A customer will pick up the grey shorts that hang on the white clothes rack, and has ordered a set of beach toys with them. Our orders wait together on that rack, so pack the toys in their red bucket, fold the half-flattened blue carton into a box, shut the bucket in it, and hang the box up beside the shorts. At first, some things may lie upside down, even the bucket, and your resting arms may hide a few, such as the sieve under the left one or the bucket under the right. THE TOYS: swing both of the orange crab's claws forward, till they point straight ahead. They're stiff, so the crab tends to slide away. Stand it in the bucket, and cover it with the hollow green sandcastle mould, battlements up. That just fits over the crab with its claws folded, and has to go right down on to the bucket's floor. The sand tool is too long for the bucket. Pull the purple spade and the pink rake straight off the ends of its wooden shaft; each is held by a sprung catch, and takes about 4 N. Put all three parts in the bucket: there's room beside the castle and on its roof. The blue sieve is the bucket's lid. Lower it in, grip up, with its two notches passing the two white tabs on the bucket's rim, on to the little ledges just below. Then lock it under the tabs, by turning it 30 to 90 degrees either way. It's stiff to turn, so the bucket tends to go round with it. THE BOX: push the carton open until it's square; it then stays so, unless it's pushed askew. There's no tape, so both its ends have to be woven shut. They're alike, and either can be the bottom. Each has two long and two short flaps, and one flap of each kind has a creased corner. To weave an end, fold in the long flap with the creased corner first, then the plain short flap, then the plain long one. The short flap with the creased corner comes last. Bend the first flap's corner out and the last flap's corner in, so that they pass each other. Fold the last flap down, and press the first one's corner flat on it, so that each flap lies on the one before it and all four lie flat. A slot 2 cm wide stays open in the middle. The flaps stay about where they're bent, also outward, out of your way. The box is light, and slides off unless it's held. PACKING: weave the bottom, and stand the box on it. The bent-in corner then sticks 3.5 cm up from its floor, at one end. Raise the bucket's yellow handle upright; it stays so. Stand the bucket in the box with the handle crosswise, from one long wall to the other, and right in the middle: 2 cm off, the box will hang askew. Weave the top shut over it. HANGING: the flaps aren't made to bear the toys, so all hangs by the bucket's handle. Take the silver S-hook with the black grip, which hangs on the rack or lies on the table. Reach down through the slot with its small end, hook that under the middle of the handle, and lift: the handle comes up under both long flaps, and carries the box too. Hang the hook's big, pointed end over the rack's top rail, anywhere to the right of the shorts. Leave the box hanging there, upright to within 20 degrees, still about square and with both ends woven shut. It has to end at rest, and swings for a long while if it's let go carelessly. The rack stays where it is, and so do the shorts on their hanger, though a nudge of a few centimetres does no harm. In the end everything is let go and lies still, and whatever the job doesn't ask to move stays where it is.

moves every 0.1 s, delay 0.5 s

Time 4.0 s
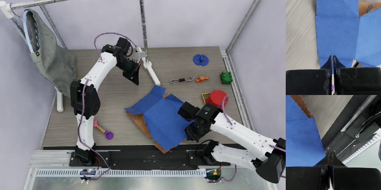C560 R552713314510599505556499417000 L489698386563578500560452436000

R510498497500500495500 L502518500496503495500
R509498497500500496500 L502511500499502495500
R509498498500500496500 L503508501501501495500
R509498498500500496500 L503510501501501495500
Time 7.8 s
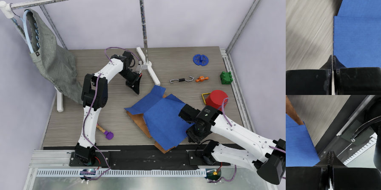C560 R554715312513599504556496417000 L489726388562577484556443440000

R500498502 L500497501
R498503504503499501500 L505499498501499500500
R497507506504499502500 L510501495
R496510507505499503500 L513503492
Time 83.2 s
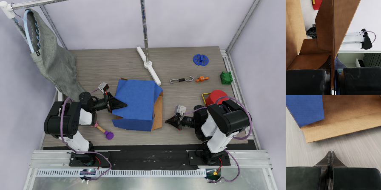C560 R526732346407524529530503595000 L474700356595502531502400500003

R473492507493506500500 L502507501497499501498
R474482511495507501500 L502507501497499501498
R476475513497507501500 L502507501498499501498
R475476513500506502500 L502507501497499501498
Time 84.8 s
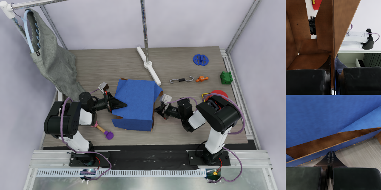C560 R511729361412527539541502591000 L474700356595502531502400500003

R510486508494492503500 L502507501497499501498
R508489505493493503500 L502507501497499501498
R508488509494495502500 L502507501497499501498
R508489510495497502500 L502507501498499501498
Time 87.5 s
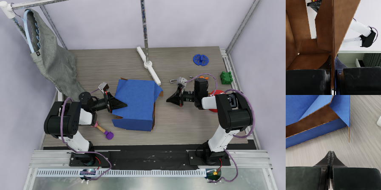C560 R529722374407527524530524592000 L474700356595502531502400500003

R509500532486497504500 L502507501497499501498
R507501531479497505500 L502507501497499501498
R502502524473496506500 L502507501497499501498
R499504519469496507500 L502507501497499501498
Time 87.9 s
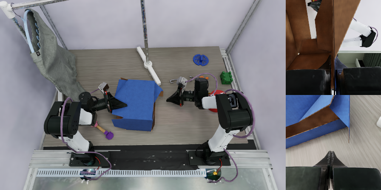C560 R529722374406526523530524592000 L474700356595502531502400500003

R491505514466496507500 L502507501497499501498
R484504510465497507500 L502507501498499501498
R471505504470499505500 L502507501497499501498
R461506501477501502500 L502507501497499501498
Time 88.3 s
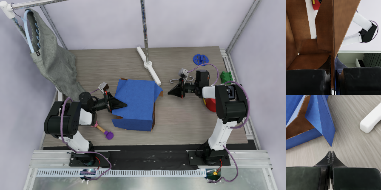C560 R532720387405525520528533590000 L474700356595502531502400500003

R464504496485500501500 L502507501497499501498
R470501489492501500500 L502507501498499501498
R481501482496503499500 L502507500497499501498
R486503475498504499500 L502507501497499501498
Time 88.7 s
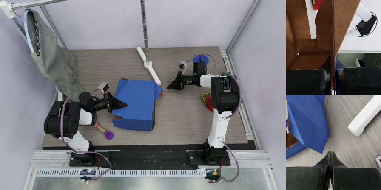C560 R531722397404524512524556579000 L474700356595502531502400500003

R486498470500504498500 L502507501497499501498
R480489474504503499500 L502507501497499501498
R477485475506502500500 L502507501497499501498
R475486486505502500500 L502507501497499501498
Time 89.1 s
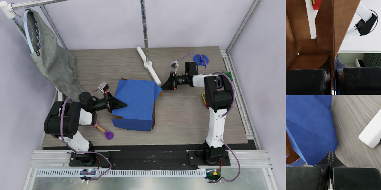C560 R520723393403522506520569569000 L474700356595502531502400500003

R475489495504502501500 L502507501498499501498
R476489502504502501500 L502507501498499501498
R475490503504502501500 L502507500497499501498
R481493499503500500500 L502507501497499501498
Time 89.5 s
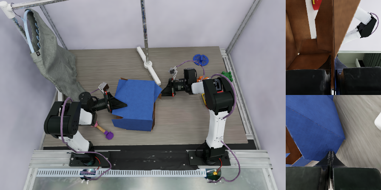C560 R518726385403524507522572566000 L474700356595502531502400500003

R488495496503499500500 L502507501497499501498
R506497493503498501500 L502507501498499501498
R521497490503497501500 L502507501498499501498
R529497487503496501500 L502507501497499501498
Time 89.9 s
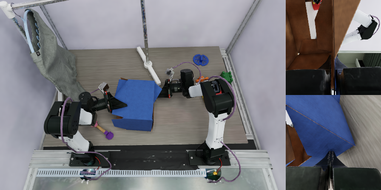C560 R512724383403523508522570567000 L474700356595502531502400500003

R538491488502497501500 L502507501497499501498
R541482491503498501500 L502507500497499501498
R534478491504498501500 L502507500498499501498
R527464491504497501500 L502507501497499501498
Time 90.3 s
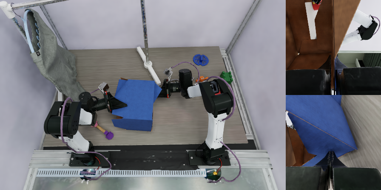C560 R511724382403523507521570569000 L474700356595502531502400500003

R520451491504497501500 L502507501497499501498
R514442490501497500500 L502507501497499501498
R512439489499499499500 L502507501498499501498
R507457488 L502507500498499501498
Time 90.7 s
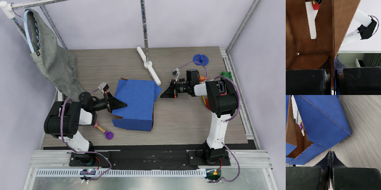C560 R522723382403523508521570568000 L474700356595502531502400500003

R504477486496499500500 L502507501498499501498
R501493487496499500500 L502507501497499501498
R500497490497499500500 L502507500497499502498
R500496494 L502507501498499501498
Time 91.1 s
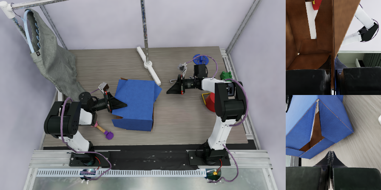C560 R529711383403522508521567571000 L474700356595502531502400500003

R500495495 L502507501498499501498
R500495496 L502507501
R500495496 L502507500497499501498
R500495497 L502507500497499501498
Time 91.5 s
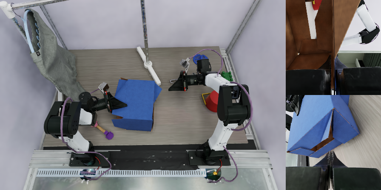C560 R531704381403524507522568570000 L474700356595502531502400500003

R500494497 L502507500497499502498
R500494497 L502507500497499502498
R500494497 L502507500497499502498
R500494497 L502507501
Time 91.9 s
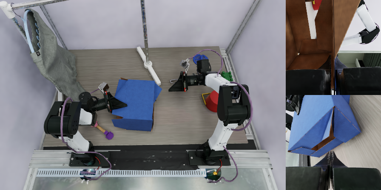C560 R531704381403524507522569569000 L474700356595502531502400500003

R500494498 L502507501
R500494498 L502507501
R500494498 L502507501
R500494498 L502507501
R500494498 L502507501
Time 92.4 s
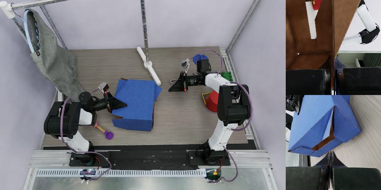C560 R531704380403524507522569569000 L474700356595502531502400500003

R500494498 L502507501
R500494498 L502507501
R500494498 L502507501
R500495499 L502507501
R500496499 L502507501
L502507501
L502507501
L502507501
R489496498499501500500 L502507501
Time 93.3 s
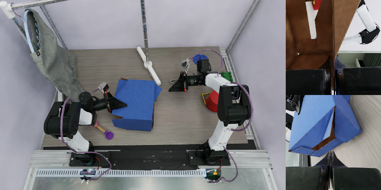C560 R531703380403524507522569569000 L474700356595502531502400500003

R479492496498502499500 L502507501
R469488494 L502507501
R463488494 L502507501
R461496500498503498500 L502507501
R462504505497505498500 L502507501
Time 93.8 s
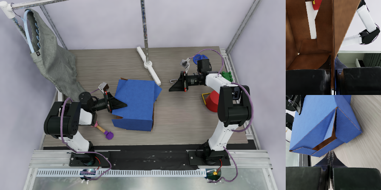C560 R531702380403524507522568570000 L474700356595502531502400500003

R475507506498504498500 L502507501
R486506506500503499500 L502507501
R496514511502503499500 L502507501
R499522514504502499500 L502507501
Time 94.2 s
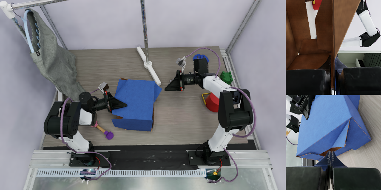C560 R523696377403522505519568571000 L474700356595502531502400500003

R501529517503502499500 L502507501
R502535518 L502507501
R502537518 L502507501
R500535517500502498500 L502507501
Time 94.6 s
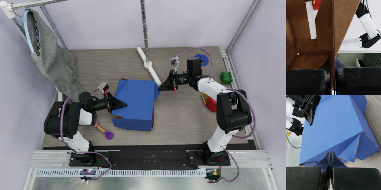C560 R515695377402521504517568571000 L474700356595502531502400500003

R499535514 L502507501
R499535512500502499500 L502507501
R499528509499502499500 L502507501
R500521506497503498500 L502507501
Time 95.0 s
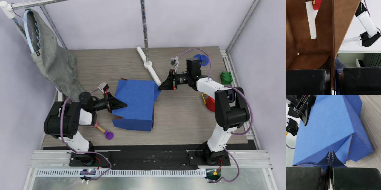C560 R516699380402521505518567572000 L474700356595502531502400500003

R492517506496504498500 L502507501
R484516508496505498500 L502507501
R477515509496505498500 L502507501
R473516510497505497500 L502507501
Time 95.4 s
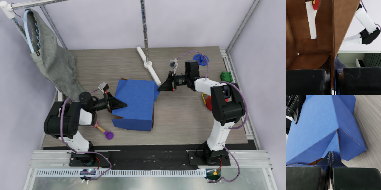C560 R516706382402521505518567572000 L474700356595502531502400500003

R479517505497503497500 L502507501
R487516503499502498500 L502507501
R504517501505504495500 L502507501
R519518499511506492500 L502507501
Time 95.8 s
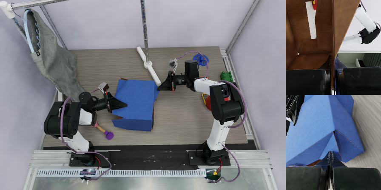C560 R514706384402520506518567571000 L474700356595502531502400500003

R526519498513508490500 L502507501
R534515491515509488500 L502507501
R537510490517510488500 L502507501
R535510487516510488500 L502507501
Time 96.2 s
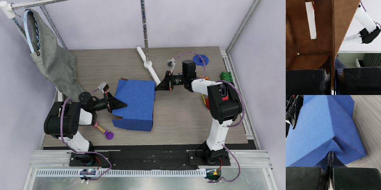C560 R512707384402521506519569570000 L474700356595502531502400500003

R525512490512508490500 L502507501
R518512492509507491500 L502507501
R514511493507506493500 L502507501
R514511491505506493500 L502507501
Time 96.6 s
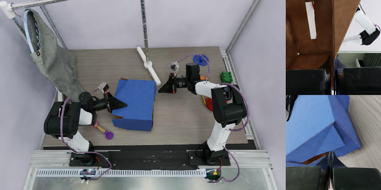C560 R518708381404525512525559577000 L474700356595502531502400500003

R513508493505506494500 L502507501
R512508495504506495500 L502507501
R510510496503505495500 L502507501
R510511496502505495500 L502507501
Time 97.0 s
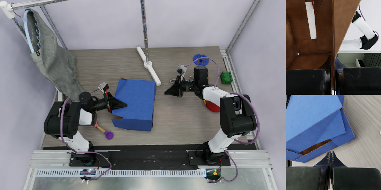C560 R526706377406528520531546583000 L474700356595502531502400500003

R509511496502505495500 L502507501
R509511496501505495500 L502507501
R508512498500505496500 L502507501
R506513500499505496500 L502507501
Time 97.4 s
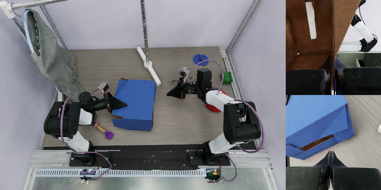C560 R528705374407528524534540585000 L474700356595502531502400500003

R505515501498505496500 L502507501
R504515501498505496500 L502507501
R504514502498505496500 L502507501
R504514502498504497500 L502507501
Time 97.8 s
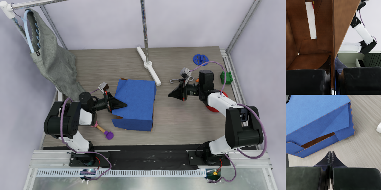C560 R530703372407528526535536587000 L474700356595502531502400500003

R504514502498504497500 L502507501
R503514502498504497500 L502507501
R503514502498504497500 L502507501
R503514502498504497500 L502507501
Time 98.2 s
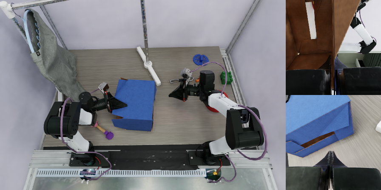C560 R530703372408528526535535587000 L474700356595502531502400500003

R503514502498504497500 L502507501
R503514502498504497500 L502507501
R503512502498504497500 L502507501
R502508503499503498500 L502507501
R501504503 L502507501
R500503502 L502507501
R500502502 L502507501
